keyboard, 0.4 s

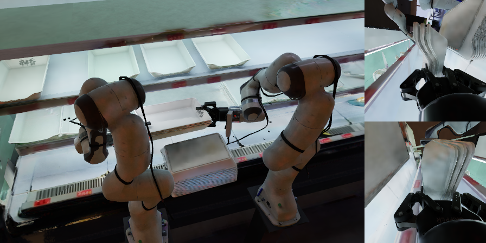R 73 869 1020, -100 6 3, -5 -98 17, 72. L -167 872 928, 92 2 39, 4 99 -15, 44. Camera 1135, 0 67 74, 100 0 0

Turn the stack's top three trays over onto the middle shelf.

R> a1 f8 w3 z16 L> f10 w3 x42
